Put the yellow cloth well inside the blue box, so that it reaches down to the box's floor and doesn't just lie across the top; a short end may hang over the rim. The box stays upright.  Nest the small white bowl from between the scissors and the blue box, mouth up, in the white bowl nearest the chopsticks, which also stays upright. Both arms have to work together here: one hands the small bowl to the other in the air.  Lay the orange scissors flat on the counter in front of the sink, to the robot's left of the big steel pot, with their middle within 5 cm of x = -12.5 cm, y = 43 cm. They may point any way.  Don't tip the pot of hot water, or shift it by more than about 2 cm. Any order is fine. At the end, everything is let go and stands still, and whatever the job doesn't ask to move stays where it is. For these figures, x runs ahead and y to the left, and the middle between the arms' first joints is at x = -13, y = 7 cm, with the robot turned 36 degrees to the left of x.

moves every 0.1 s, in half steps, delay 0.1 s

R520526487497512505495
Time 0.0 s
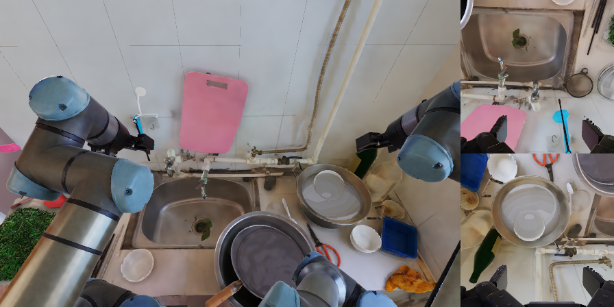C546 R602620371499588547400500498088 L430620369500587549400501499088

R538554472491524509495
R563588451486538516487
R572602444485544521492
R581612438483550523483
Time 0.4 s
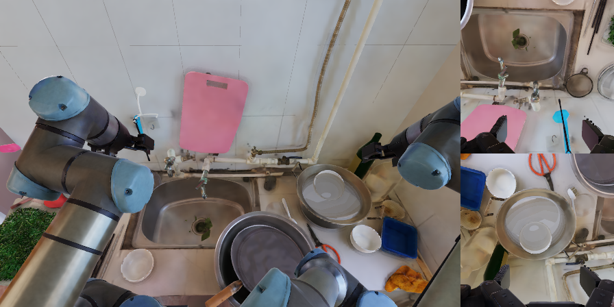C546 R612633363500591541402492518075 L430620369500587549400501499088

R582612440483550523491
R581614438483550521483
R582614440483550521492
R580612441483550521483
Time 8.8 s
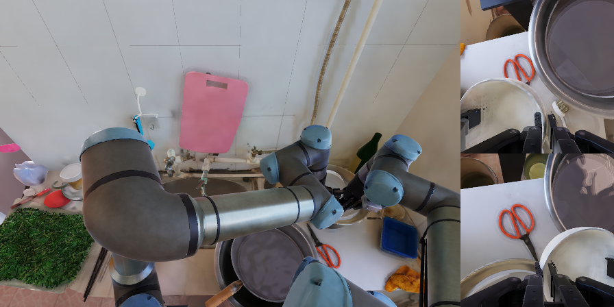C546 R593678356482598503403482517009 L570678360518598497403518517010

R496498501500500502526
R500500498500500500514 L500500500
R511468494
R523436490
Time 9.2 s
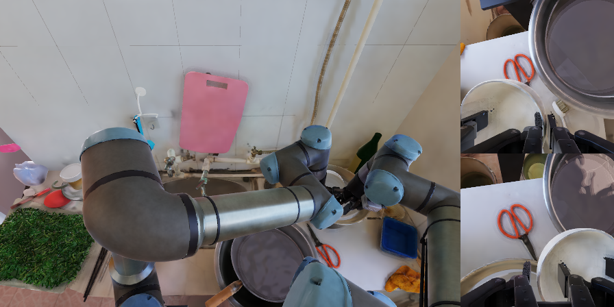C546 R593677356481598503403481517035 L570678360518598497403518517009

R541446479501476496500
R550484468503452493500
R565518451505428491507 L465500497
R574528444507422491507 L433500497500498500492
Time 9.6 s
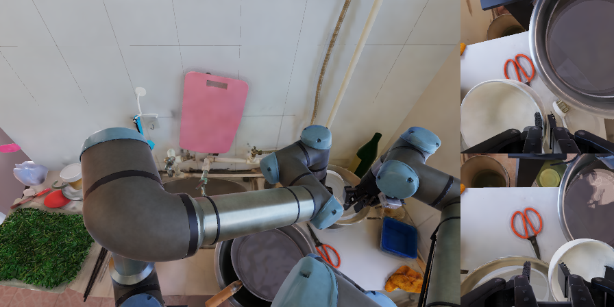C546 R600671352483599501401483498035 L569678359518598497403518517009

R581534438507418491509 L388498496500494498492
R580532441507420491500 L370498496500492498492
R578530441505420491506 L354498497500492500492
R574530444505418491500 L354498497
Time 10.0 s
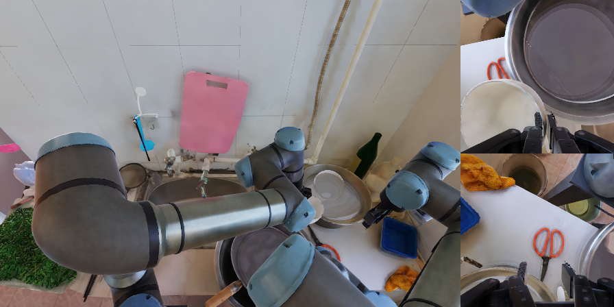C546 R615676341489599498415490449044 L550678358519598497403519514009

R565530451505418491507 L353498495500494500492
R558530456507418493500 L351500495500494500492
R550530460507420491507 L351500495500492500492
R551532462507418491500 L351500495500492500492
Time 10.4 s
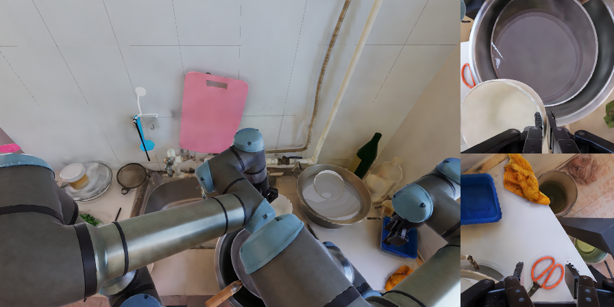C546 R627682332496600498452496412052 L523678358519598498402519510009

R560552454505420493505 L353502493500490500492
R570570446502420498500 L351506491500490500492
R572598442500424500500 L352512487500490500492
R568612443500424500500 L352516485500490500492
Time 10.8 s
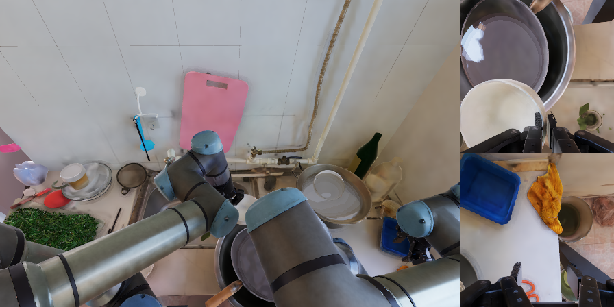C546 R640694322500600500508500400057 L492679356519598499402519504009

R553614453500430500500 L355522482500492500492
R541606463500436500500 L357526480500492500492
R525578478500454500500 L358534476500494500492
R515556481500468500500 L360538472500494500492
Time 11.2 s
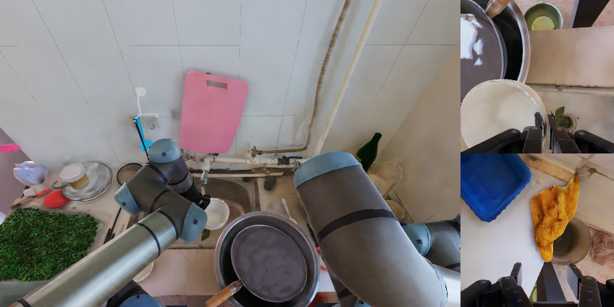C546 R648713315500600500547500412057 L466683353519598500402519499009

R507524491500486500500 L363546467500494500492
R501510496500494502500 L365550465500494500492
L368556462500494500492
L372560462
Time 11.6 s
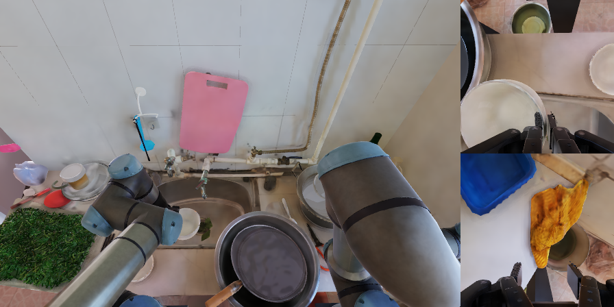C546 R649716314500600500553500415057 L444691347519598501402519496009

L388560461500494500492
L403558463
L431542473
L452532479498498500492
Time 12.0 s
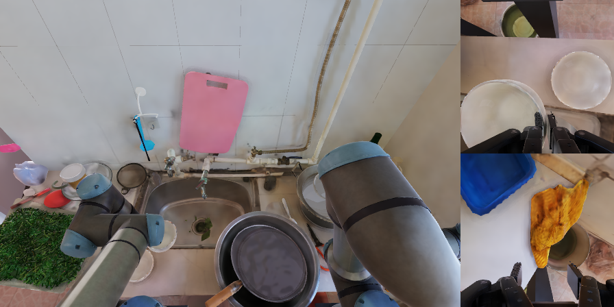C546 R649716314500600500553500415057 L424702341519598502402519493009

L478514491
L491508495
hold
hold
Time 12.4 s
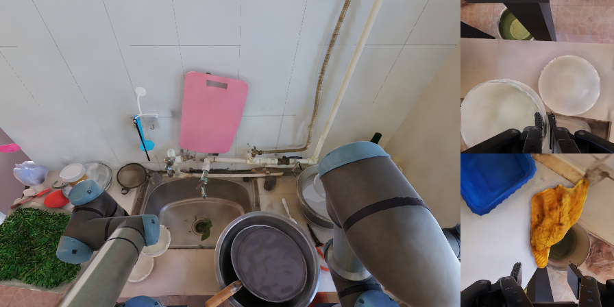C546 R649716314500600500553501415057 L420704339519598501402519492009

L471514484
L442530469
L416546455
L412550453
L429552461
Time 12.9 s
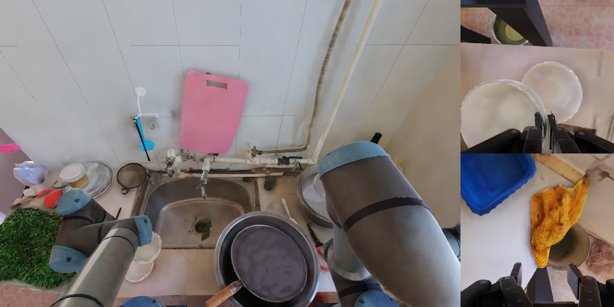C546 R649716314500600500553501415057 L407711333519598501402519492009

L451552471
L475556484
L484560490
L495556495
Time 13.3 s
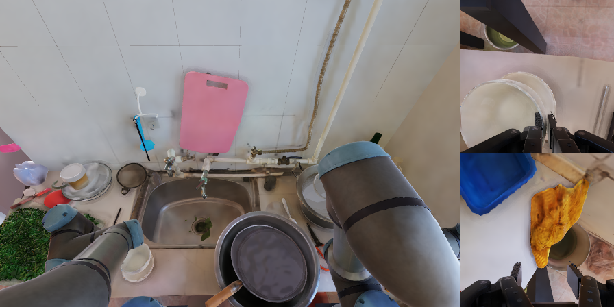C546 R649716314500600500553501415057 L401721329519598501402519492009

L497550496
L500528498
L500512498
hold
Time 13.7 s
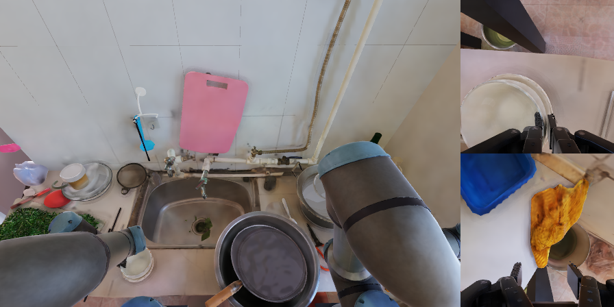C546 R649716314500600500553501415057 L400727329519598501402519492009

hold
L500500498500500500518
L500498498500500500518
L500498498500500500518
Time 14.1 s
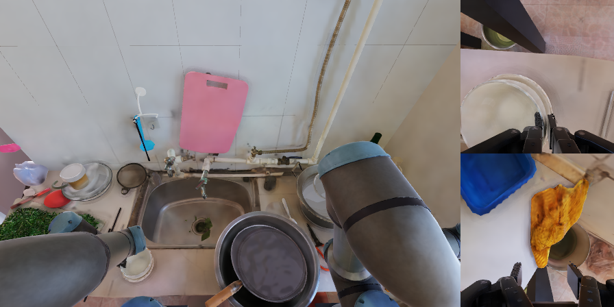C546 R649716314500600500553501415057 L400727329519598501402519492014

L500498500500500500508
L492466499
L484432499
L460396488502498500500
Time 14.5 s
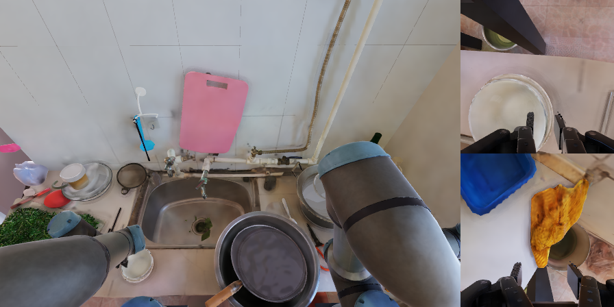C546 R649716314500600500553501415057 L400724328519598501402519492027

L442388477502494500500
L422384466500492500500
L417388461500490500500
L419400462500492500500
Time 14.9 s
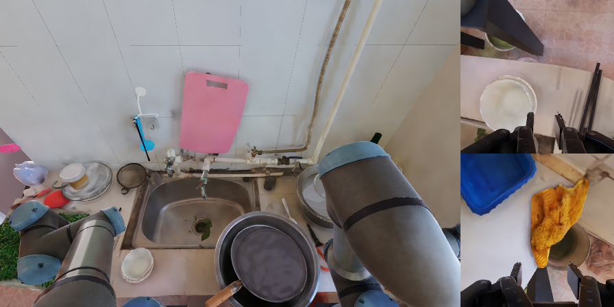C546 R649716314500600500553501415057 L387701323519598502403519488027

L428412465500492500500
L448436476
L463454482500496500500
L485480492
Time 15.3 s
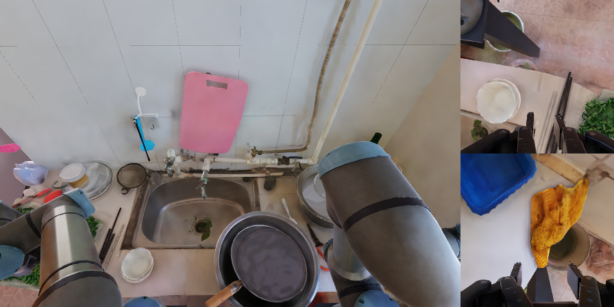C546 R649716314500600500553501415057 L376688318519598502403519484027

L493492497
hold
hold
R500534500
R498568500500502500500
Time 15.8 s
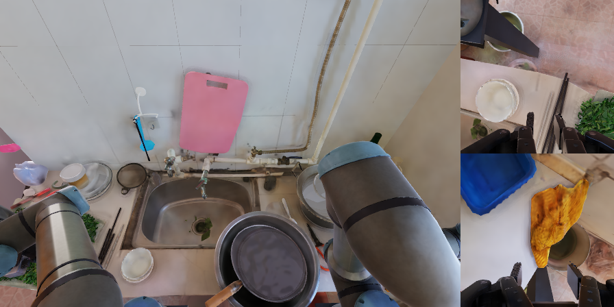C546 R649717314500600500553500415057 L375687317519598503403519484027

R498588500
R500578500500504500500
R500568500
R500564500
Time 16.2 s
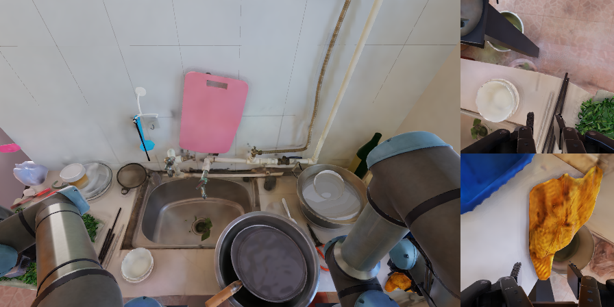C546 R649731314500600500552501414057 L375687317519598503403519484027

R500554500
R500546500
R500524500
R500510500
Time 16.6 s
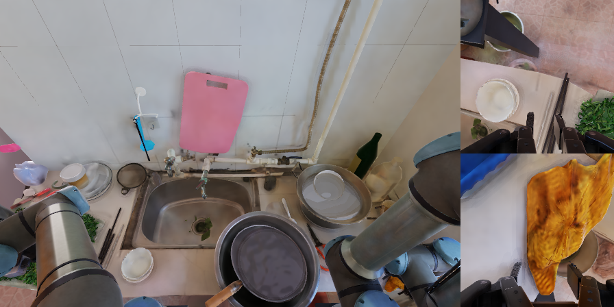C546 R649740314499600500551501414057 L375687317519598503403519484027

hold
hold
R502498502500500498460
R502498502500500498460
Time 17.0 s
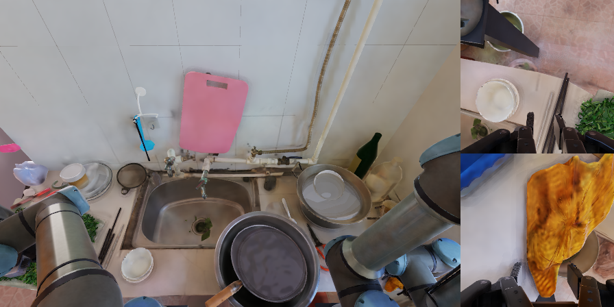C546 R649741314499600500551501414056 L375687317519598503403519484027

R500498500500500498460
R500498498500500500462
R500498500500500500473
R502500500500500500474
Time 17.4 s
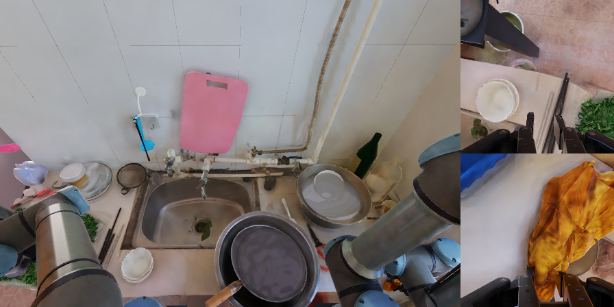C546 R649741314500600500551500414027 L375687317519598503403519484027

R500500500500500500474
hold
hold
hold
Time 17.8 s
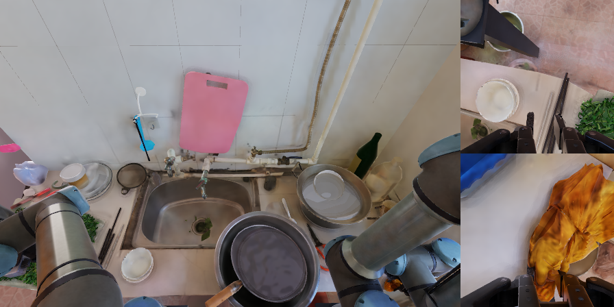C546 R649741314500600500551500414027 L375687317519598503403519484027

hold
hold
hold
hold
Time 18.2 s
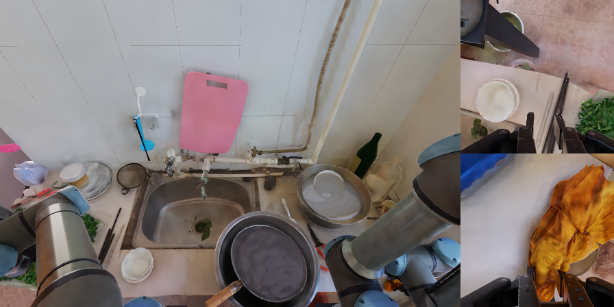C546 R649741314500600500551500414026 L375687317519598503403519484027

hold
R493470505
R485442508
R484416513
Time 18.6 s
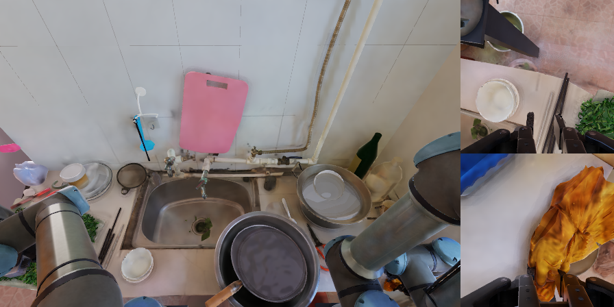C546 R648738314499600500551501414026 L375687317519598503403519484027

R486414512
R490394516
R492378515
R502364524500484498490
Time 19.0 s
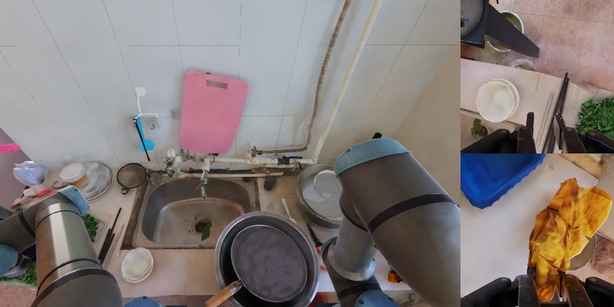C546 R645721317499600500551501414026 L375687317519598503403519484027

R511362531500470498490
R528368546500442500490
R537378555500428500490
R544412570500416500490
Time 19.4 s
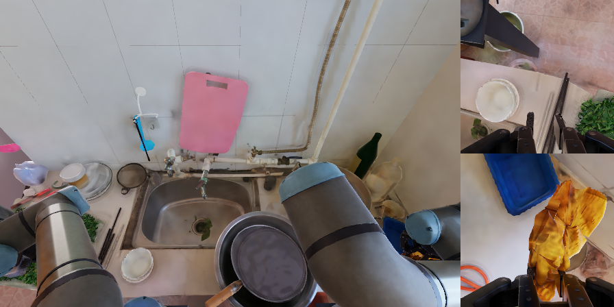C546 R648696323500600500570500429026 L375687317519598503403519484027

R541442579500418500490
R542480588500418500490
R544494596500418500490
R537506579500434500490
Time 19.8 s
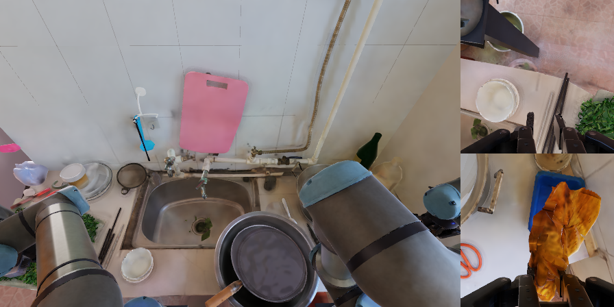C546 R656686338500600500597500474026 L375687317519598503403519484027

R526506561500452500490
R513504528500476500490
R506502513500490500490
hold
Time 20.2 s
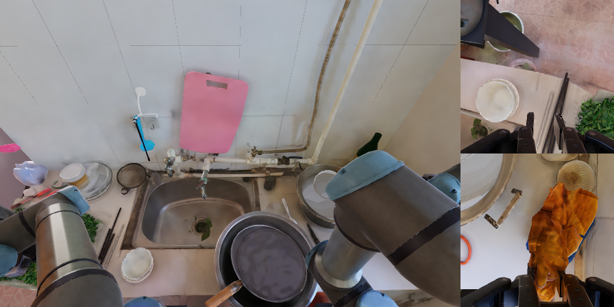C546 R660687347499600500600501502026 L375687317519598503403519484027

hold
hold
hold
hold
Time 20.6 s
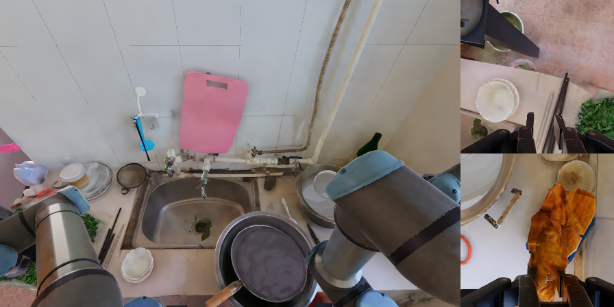C546 R660687347500600500600500502026 L375687317519598503403519484027

hold
hold
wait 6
R505532495500504500490
R511564490500508500490
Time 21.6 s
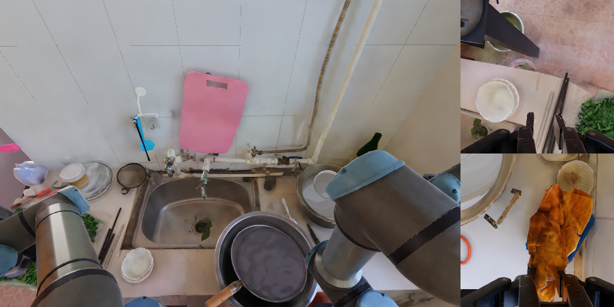C546 R660687347500600500600500502026 L375687317519598503403519484027

R513598482500510500490
R515608479500512500490
R513604482500512500490
R512590486500510500490
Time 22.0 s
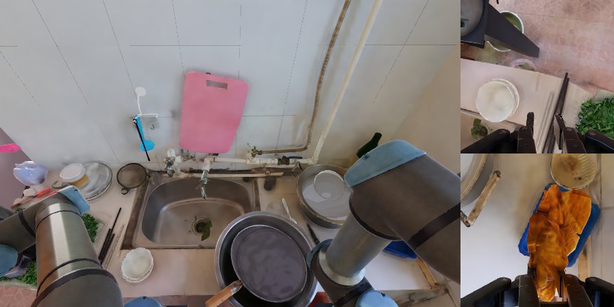C546 R663704345500600500600500495026 L375687317519598503403519484027

R507572491
R503566493
R499560496
R500560498
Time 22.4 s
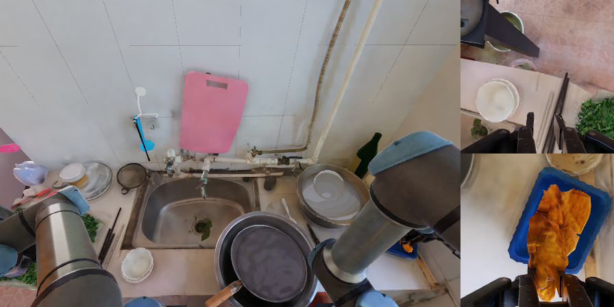C546 R664718343500600500600500492026 L375687317519598503403519484027

R498554498
R498548500
R498528498
R498512500
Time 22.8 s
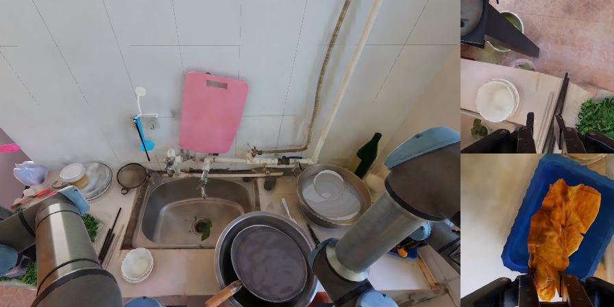C546 R664727343500600500600500492025 L375687317519598503403519484027

hold
hold
hold
hold
R498500500498500500526
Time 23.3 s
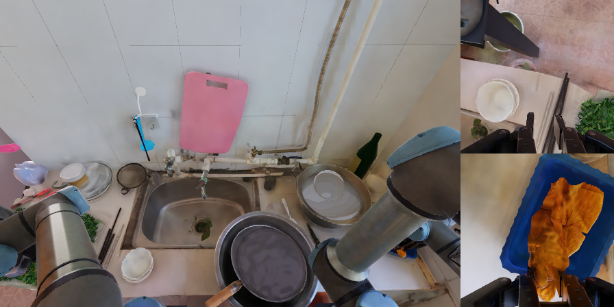C546 R664728343500600500600500492025 L375687317519598503403519484027

R498498498498500500526
R500498500500500500526
R500498500502500500517
R498466500
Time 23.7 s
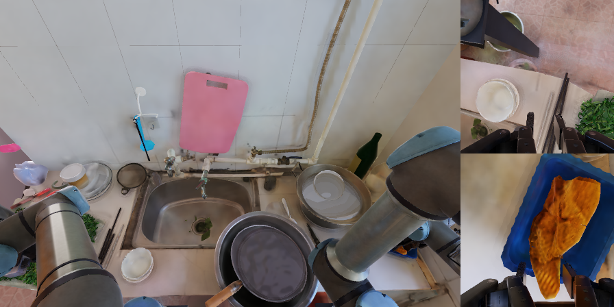C546 R664727343500600500600500492049 L375687317519598503403519484027

R496432499
R489402496
R478398491
R476418490
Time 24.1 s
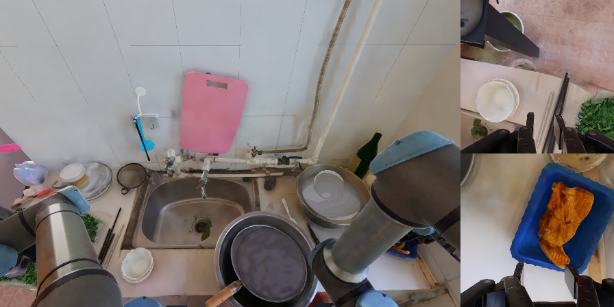C546 R662713342500600500600500492051 L375687317519598503403519484027

R481440493
R491474497
R498486498
hold
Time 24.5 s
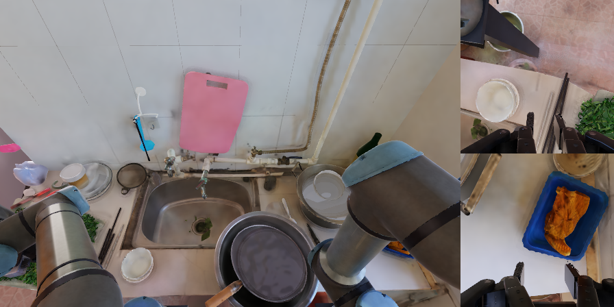C546 R659706341500600500600500492051 L375687317519598503403519484027

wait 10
R490500502500522500500
R480500501500544500500
R462502502500570500493
R452504502500582502493
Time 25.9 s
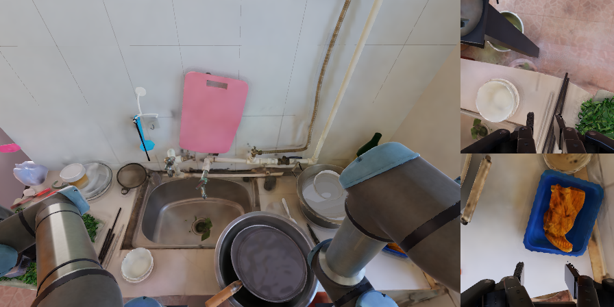C546 R657705341500600500597500474051 L375687317519598503403519484027

R446504503500590502489
R446504503500592502500
R446504503498592500492
R448506502500592500495
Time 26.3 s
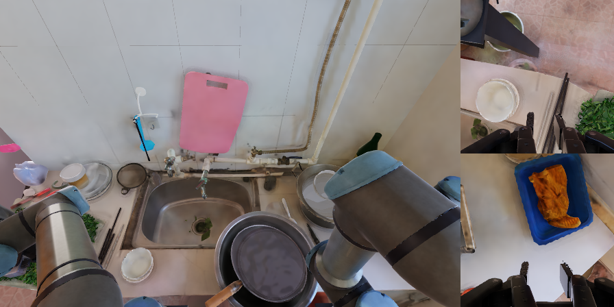C546 R647706342500600500562500421039 L375687317519598503403519484027

R449508500500592500491
R449510500500592500495
R450510502500592500491
R452512502500592500500
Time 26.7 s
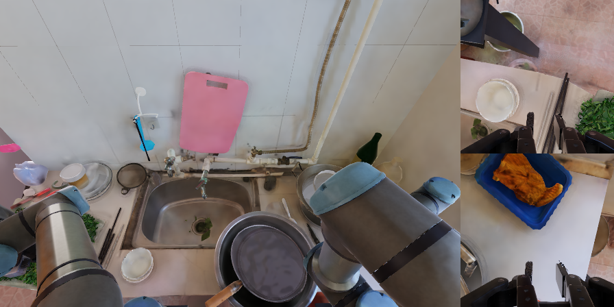C546 R639707342500600500515500401030 L375687317519598503403519484027

R448514502500592500500
R441518501500592500500
R438522502500592500500
R438526502500592500500
